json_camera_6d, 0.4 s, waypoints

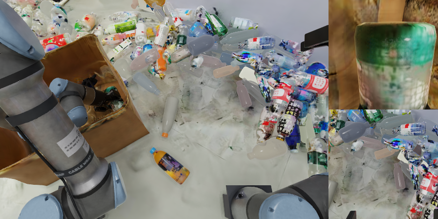R 360 -144 431, -1 -5 100, 100 -2 1, 88. L -236 -28 952, 51 17 84, 73 -60 -32, 59. Camera 937, 0 -38 -92
{"right": {"position": [0.360, -0.144, 0.431], "rotation": [-0.016, -0.998, -0.053, 1.000, -0.016, 0.007], "gripper": 0.088}, "left": {"position": [-0.236, -0.028, 0.952], "rotation": [-0.454, -0.780, 0.431, 0.731, -0.602, -0.320], "gripper": 0.059}}

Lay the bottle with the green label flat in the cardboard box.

{"right": {"position": [0.360, -0.144, 0.431], "rotation": [-0.016, -0.998, -0.053, 1.000, -0.016, 0.007], "gripper": 0.088}, "left": {"position": [-0.228, -0.025, 0.970], "rotation": [-0.454, -0.779, 0.432, 0.731, -0.603, -0.320], "gripper": 0.074}}
